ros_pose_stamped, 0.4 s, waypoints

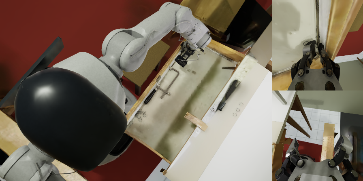R 461 -247 302, 82 12 -57, 16 -99 2, 120. L 115 637 1, -15 -3 -99, -99 1 15, 6. Camera 220 23 1371, -13 17 -98, 79 61 0
right_pose: {position: {x: 0.4611, y: -0.2473, z: 0.3017}, orientation: {x: -0.881, y: -0.077, z: -0.466, w: 0.027}}
right_gripper: {position: 0.1202}
left_pose: {position: {x: 0.1148, y: 0.6372, z: 0.0009}, orientation: {x: 0.701, y: -0.708, z: -0.044, w: 0.064}}
left_gripper: {position: 0.0065}

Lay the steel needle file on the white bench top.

left_pose: {position: {x: 0.1139, y: 0.6350, z: -0.0084}, orientation: {x: 0.702, y: -0.708, z: -0.042, w: 0.065}}
left_gripper: {position: 0.0052}
